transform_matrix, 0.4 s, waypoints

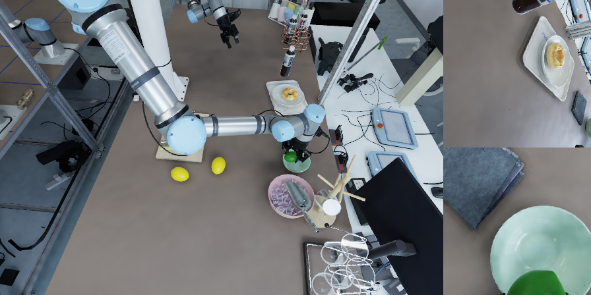R 730 -519 99, -1 0 -100, 71 -71 0, 60. L 412 188 223, 49 -51 -71, 49 -51 70, 88. Camera 428 -1129 1017, -3 57 -82, 100 8 1
right matrix: 0.706 0.708 -0.005 0.730 0.708 -0.706 0.000 -0.519 -0.004 -0.004 -1.000 0.099; gripper: 0.060
left matrix: 0.719 0.493 0.490 0.412 0.695 -0.512 -0.505 0.188 0.002 0.704 -0.711 0.223; gripper: 0.088

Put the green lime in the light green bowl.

right matrix: 0.724 0.690 -0.007 0.765 0.690 -0.724 -0.002 -0.511 -0.006 -0.003 -1.000 0.097; gripper: 0.019
left gripper: 0.087
